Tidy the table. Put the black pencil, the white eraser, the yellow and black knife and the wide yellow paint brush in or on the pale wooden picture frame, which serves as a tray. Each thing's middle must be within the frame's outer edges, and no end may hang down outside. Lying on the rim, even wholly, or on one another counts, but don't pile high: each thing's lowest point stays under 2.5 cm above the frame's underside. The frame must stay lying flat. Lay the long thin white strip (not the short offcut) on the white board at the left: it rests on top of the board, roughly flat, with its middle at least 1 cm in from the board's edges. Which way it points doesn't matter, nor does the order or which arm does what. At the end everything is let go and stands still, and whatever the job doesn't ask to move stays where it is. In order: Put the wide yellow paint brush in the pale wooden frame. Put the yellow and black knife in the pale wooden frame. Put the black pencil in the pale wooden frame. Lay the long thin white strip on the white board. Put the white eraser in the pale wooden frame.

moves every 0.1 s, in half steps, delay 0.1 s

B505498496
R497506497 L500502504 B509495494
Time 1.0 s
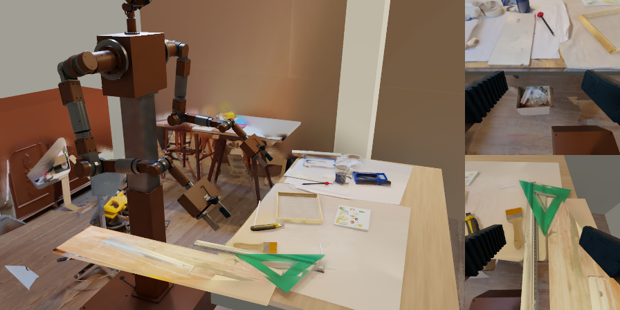C520 R492679571568567471460501408088e369644619 L550694757567568471460500408088e429646814 E500550

R497506497 L500504504 B513493492
B515491492
B516490491
B516490491
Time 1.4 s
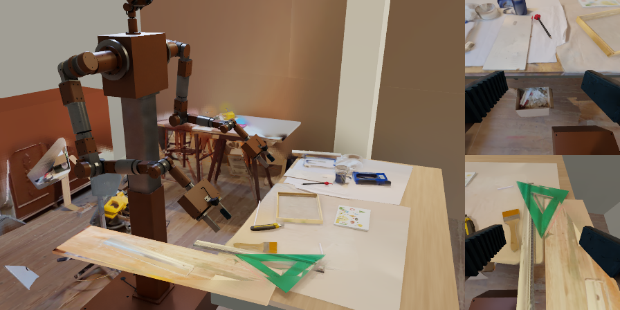C520 R493679567568567470459501409088e370644616 L552694753567568470459500409088e432646811 E500550

B516490491
B516490491
B516491491
B516491490
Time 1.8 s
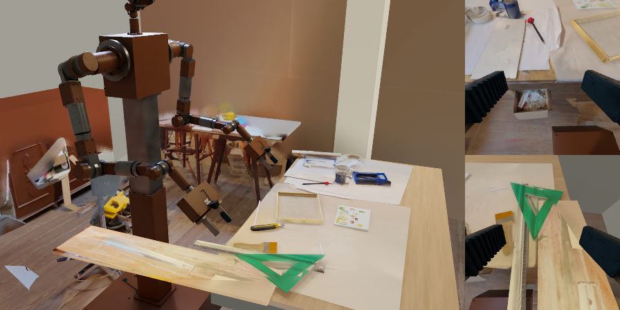C520 R493679562567567469457501410088e371644613 L556694746567568469457500410088e437646806 E500550

B516491490
B516490490
B517490490
B517490491
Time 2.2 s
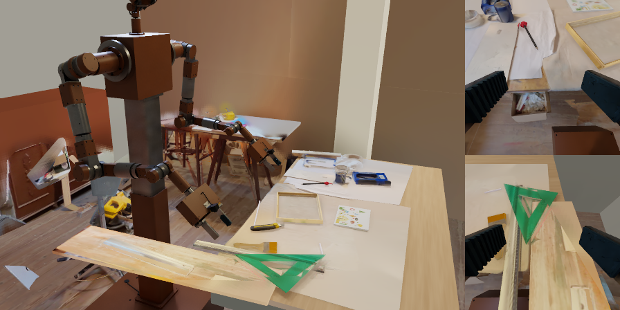C520 R492679556567567468456501410088e371644609 L559694739566568467456500410088e441646802 E500550

B517490491
B516490491
B516490491
B516491490
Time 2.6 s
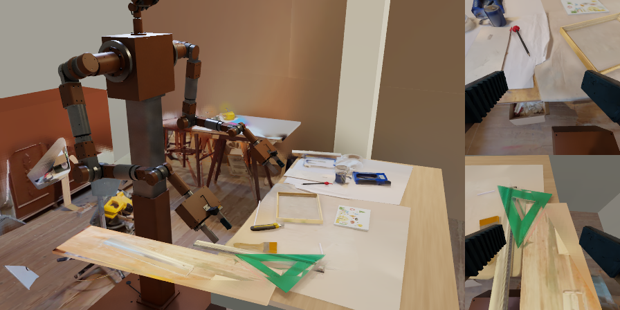C520 R492679550566567467454501411088e372644606 L562694732565568466454500411088e446646797 E500550

B516491490
B516491491
B516490490
B516490490
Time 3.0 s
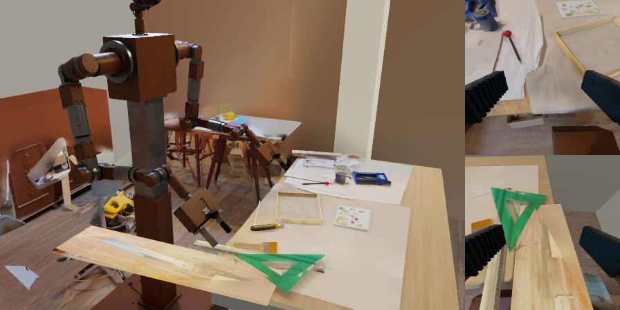C520 R492679544566567465452501412088e373644602 L566694725565568465452500412088e450646792 E500550

B517490491
B517490490
B517491491
B516491491
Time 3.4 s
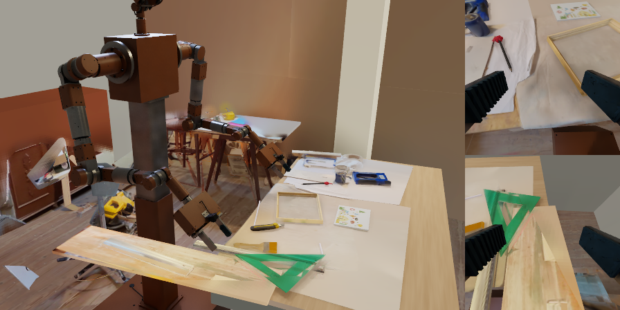C520 R492679538565567464451501413088e374644598 L569694717564568464451500413088e454646786 E500550

B516491490
B516490490
B516490490
B516490491
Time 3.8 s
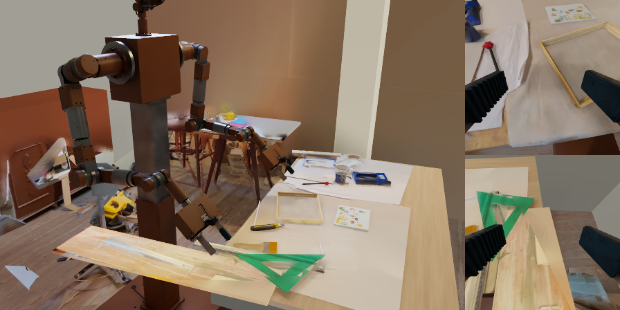C520 R491679532564567463449501414088e374644595 L571694710563568463449500414088e458646781 E500550

B516490491
B516491491
B517491491
B517491490
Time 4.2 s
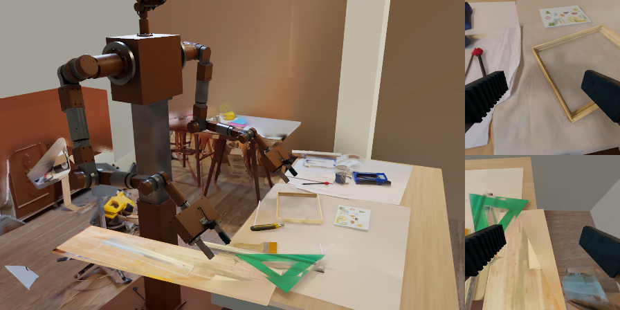C520 R490679526564567462447501415088e375644591 L574694703563568461448500415088e462646776 E500550

B517490490
B516490491
B516490491
B516490491
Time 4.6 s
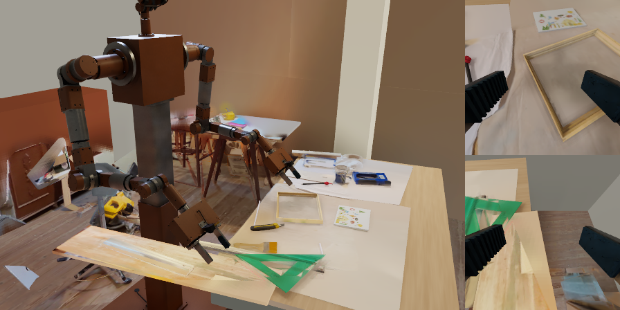C520 R490679520563567460446501416088e376644587 L577694695562568460446500416088e466646771 E500550

B516491490
B516491490
B516491490
B516490490
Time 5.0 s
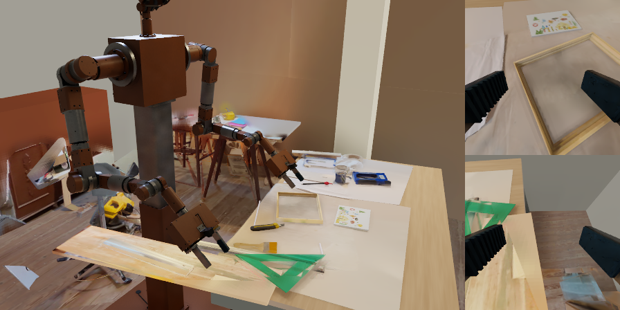C520 R489679515562567459444501417088e376644584 L579694688561568459444500417088e470646765 E500550

B516490491
B517490491
B517491491
B517491491
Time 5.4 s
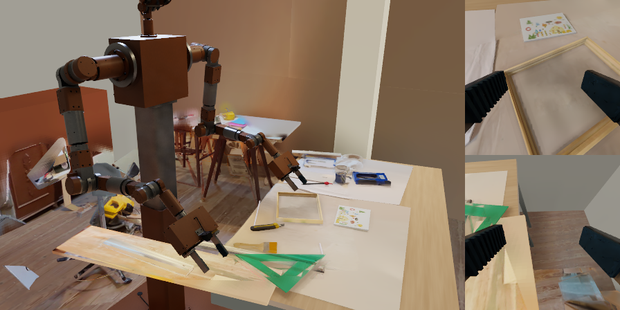C520 R488679509561567458443501418088e376644580 L581694680560568458443500418088e474646760 E500550

B516491490
B516490490
B516490491
B516490491
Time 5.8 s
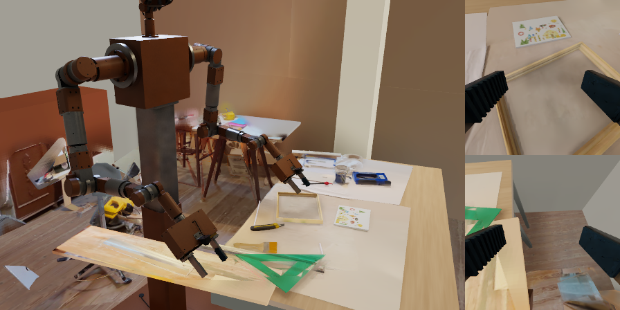C520 R487679503560567457441501419088e377644576 L583694673560568457441500419088e478646754 E500550

B517491491
B517491490
B517491490
B516490490
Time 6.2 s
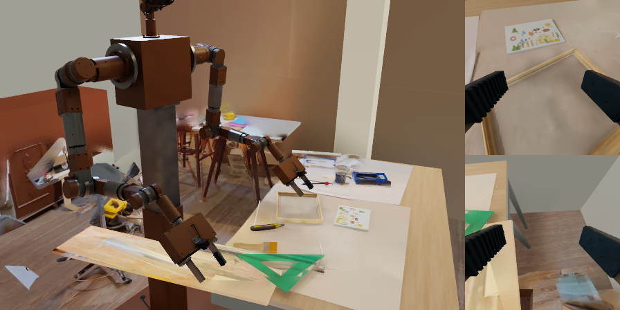C520 R486679497560567456440501420088e377644572 L585694665559568456440500420088e481646748 E500550

B516490490
B516490491
B516491491
B516491491
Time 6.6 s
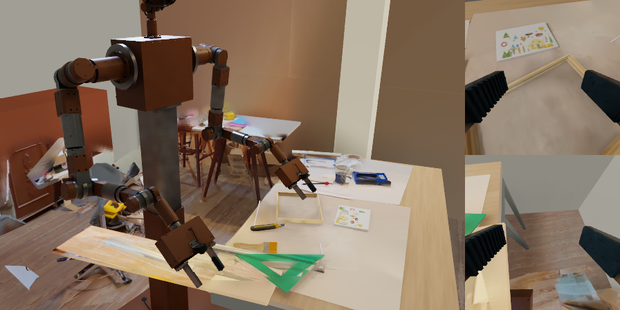C520 R484679491559567455438501421088e377644569 L587694657558568455438500421088e484646743 E500550

B516491491
B516491491
B517490490
B517490490
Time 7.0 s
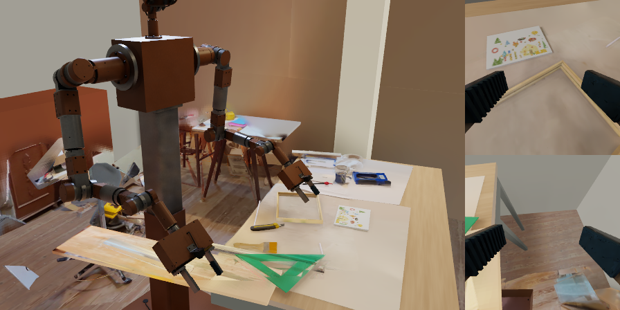C520 R483679486558567454437501423088e377644565 L589694650557568454437500422088e488646737 E500550

B517490490
B516490490
B516491491
B516491491
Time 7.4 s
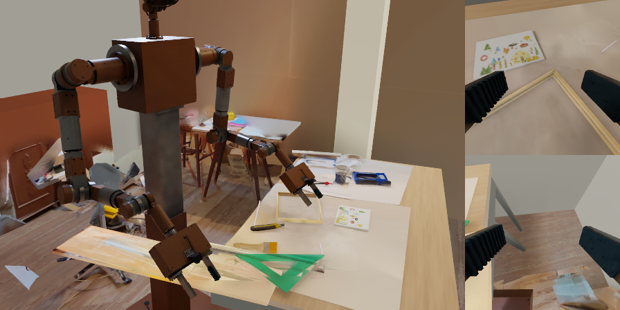C520 R481679480557567453435501424088e377644561 L590694642556568452435500424088e491646731 E500550

B516491491
B517491491
B512493493
B508496496
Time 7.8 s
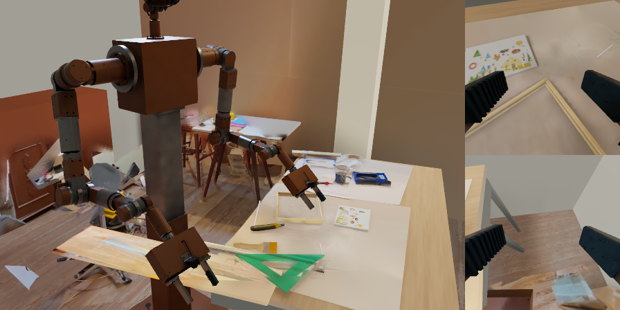C520 R480679474556567452434501425088e377644558 L592694635555568451434500425088e494646726 E500550

hold
hold
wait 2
L491502484498500504500e505500493
L471510438493502516500e522500473
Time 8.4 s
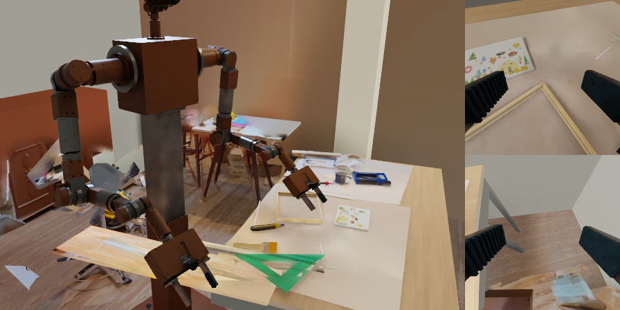C520 R480679473556567451434501425088e377644556 L592695632555568451434499425088e496646722 E500550

L440518380488504532500e547498447
L411514337487506543500e566492423
L381508318492508552500e581482404
L362498320500510555500e592468389
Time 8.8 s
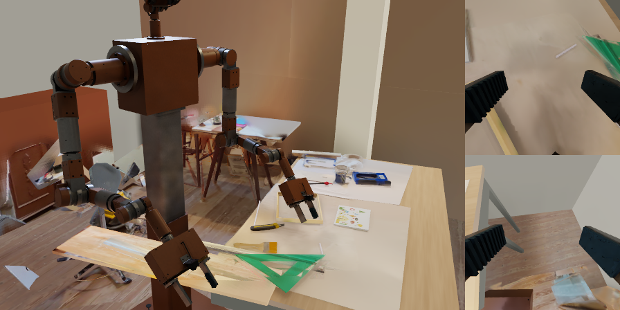C520 R480679473556567451434501425088e377644556 L575699606533577445436475427088e506645711 E500550

L358488343513510552500e599452379
L367482385526508543500e599436376
L392478429537504531500e593422381
L427478473544498518500e582412390
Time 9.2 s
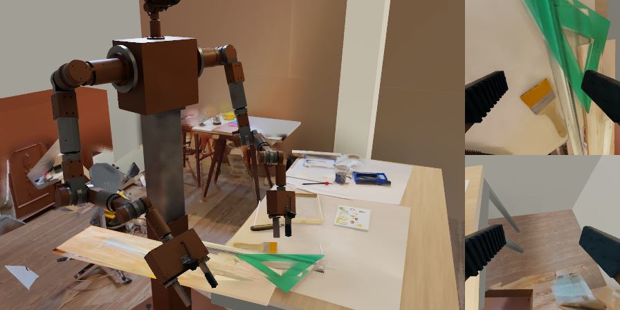C520 R480679473556567451434501425088e377644556 L544699578498590457446463425088e526634686 E500550

L469472503548492507500e573406401
L504470523543488498500e558410417
L523468527538486492500e545420435
L529472528531486490500e529436451
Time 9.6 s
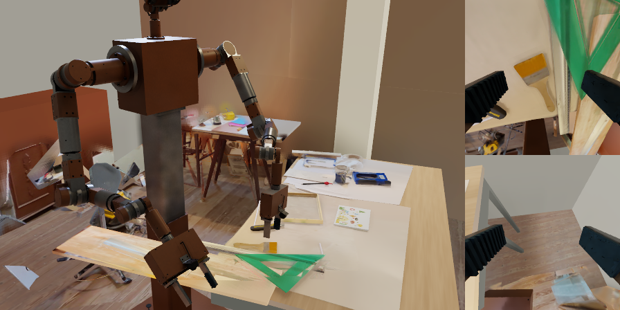C520 R479679473556567451433501425088e377644556 L538694580494599489454488412088e540617667 E500550

L522478513515492493500e518462472
L510490502e508488493
hold
hold
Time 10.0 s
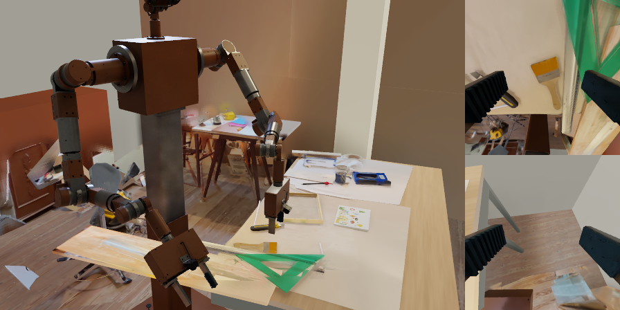C520 R479679473556567451433501425088e377644556 L541691583499600499458499409088e543609661 E500550

hold
hold
L498512501500492500486
L498522501500486500486
L498516501500490500493e469526500
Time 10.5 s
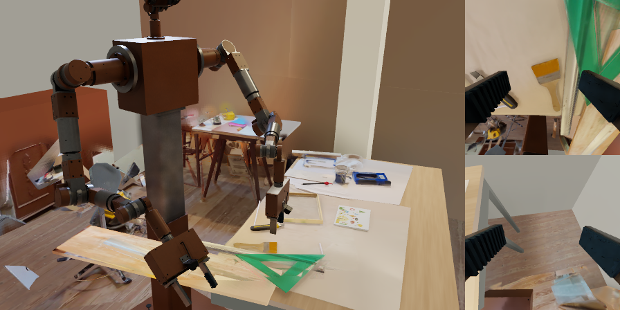C520 R479679473556567451433501425088e377644556 L542692583499600499462499408079e542610661 E500550

L497514500500490500500e462532498
L493518498500486500500
L494518500500488500500
L497516500500490500500
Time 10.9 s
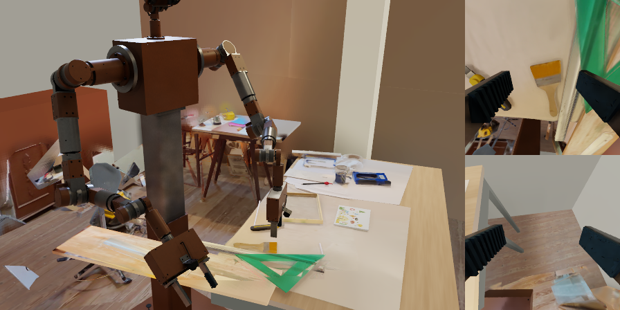C520 R479679473556567451433501425088e377644556 L541695583500600499470499405075e537614661 E500550

L500516500500490500500e465522496
L497514500501492502500e462524496
L493512498500492503500
L496510498500492500500
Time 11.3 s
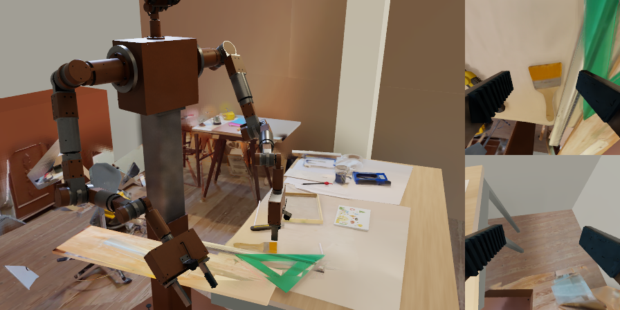C520 R479679473556567451433501425088e377644556 L541699583500600499477499403075e532617660 E500550

L498510501500492500500
L498508501500494500500
L500508500500494500500
L499508498500494500500e482508497
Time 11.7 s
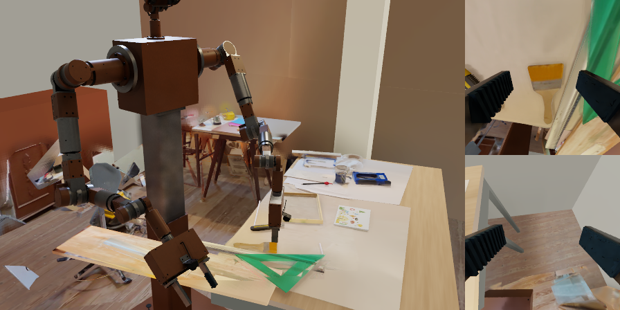C520 R479679473556567451433501425088e377644556 L541700583500600500482500402075e531618660 E500550

L500508500500494500500e482508497
L494510500
L497510500
L499508498
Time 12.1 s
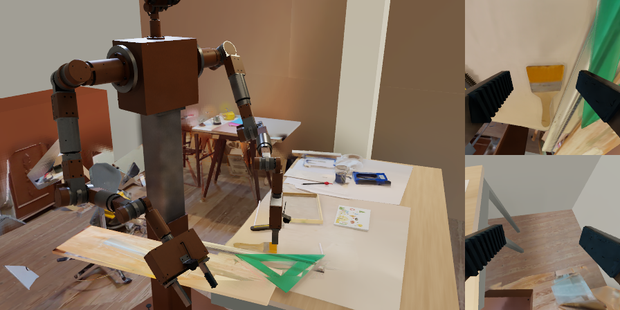C520 R479679473556567451433501425088e377644556 L541702583500600499485499401075e528619660 E500550

L500506500
L500508500
L500508500
L498506501
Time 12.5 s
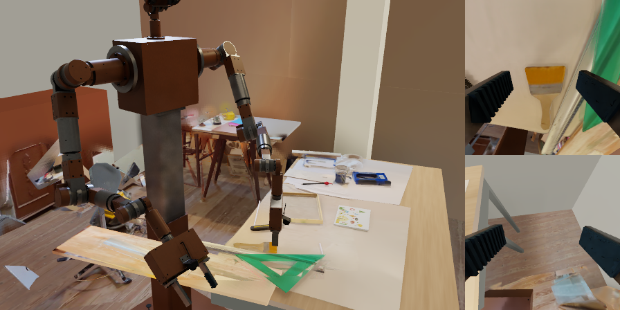C520 R479679473556567451433501425088e377644556 L541704583500600499485499401075e528619659 E500550

hold
hold
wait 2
L499510498
L496520498
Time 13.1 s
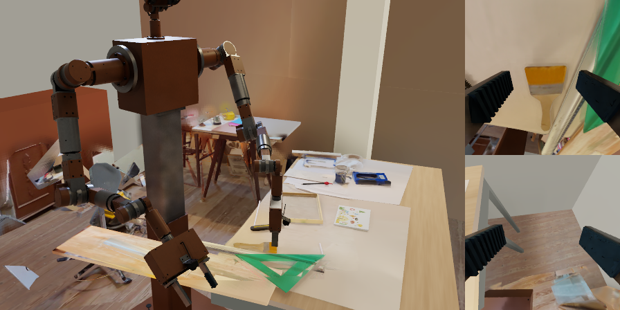C520 R479679473556567451433501425088e377644556 L541705583500600499485499401075e527619659 E500550

L494522500
L496524498
L497524500
L498524501
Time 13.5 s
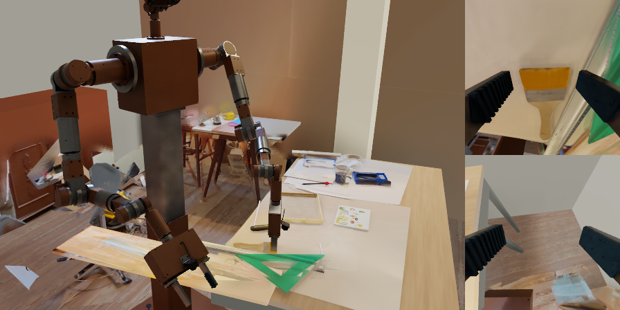C520 R479679473556567451433501425088e377644556 L540710582500600499486499401075e526619658 E500550

L500518500
L500510500
L500506500500500500460
L500502500500500500460
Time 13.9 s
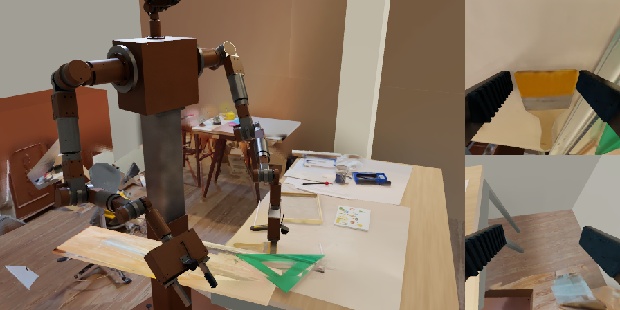C520 R479679473556567451433501425088e377644556 L540714583499600500486500401070e525618657 E500550

L499500498500500500460
L500500500500500500460
L500500500500500500460
L500500500500500500460
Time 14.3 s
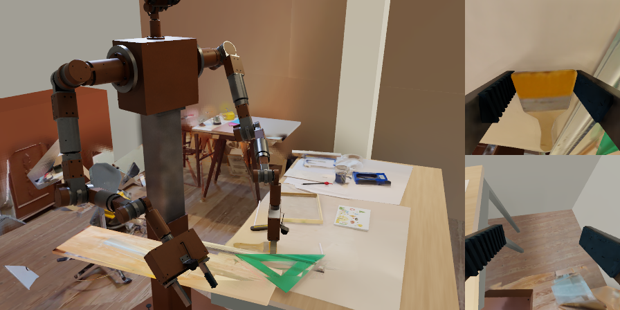C520 R479679473556567451433501425088e377644556 L540714583499600500486500401064e525618657 E500550

L500488500
L500476500
L500472500
L500474500
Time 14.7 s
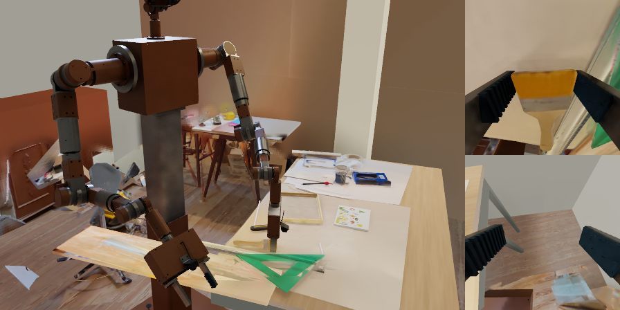C520 R479679473556567451433501425088e377644556 L540710582500600500485499401064e525619657 E500550

L500474500500516500490
L500474500500532500490
L503474500500538500490
L503472500500538500490
